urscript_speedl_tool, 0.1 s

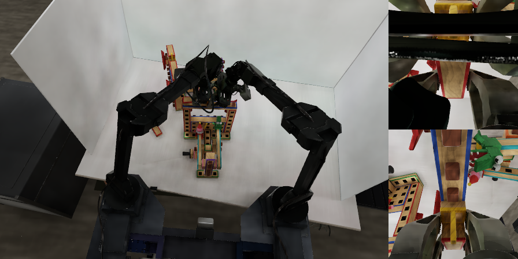R 67 757 567, -47 88 1, -4 -2 -100, 30. L 10 748 569, -28 96 0, -3 -1 -100, 31. Camera 996, 1 87 50, 100 -1 0

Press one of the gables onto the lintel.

speedl(in_tool([0.002, -0.002, 0.003, 0.00, 0.00, 0.00]), a=5) # right
rq_move(255) # right
speedl(in_tool([0.028, 0.021, 0.073, -0.15, -0.06, 0.06]), a=5) # left
rq_move(255) # left
